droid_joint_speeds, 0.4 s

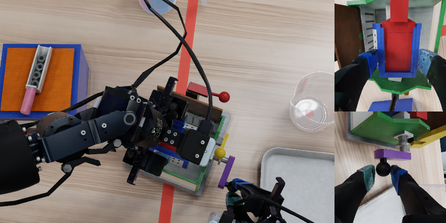R joints -4 47 -55 86 -22 -15 -2, 234 -106 59, 70 46 -55, 68 -20 71, 19. L joints -47 -23 76 79 -17 -43 41, 292 3 95, 15 -34 -93, -94 26 -24, 49. Camera 57 -20 913, 33 4 -94, 13 -99 0

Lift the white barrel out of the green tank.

[0.00, -0.01, 0.00, 0.00, 0.00, 0.00, 0.00, 0.82, 0.00, 0.00, 0.00, 0.00, 0.00, 0.00, 0.00, 0.67]
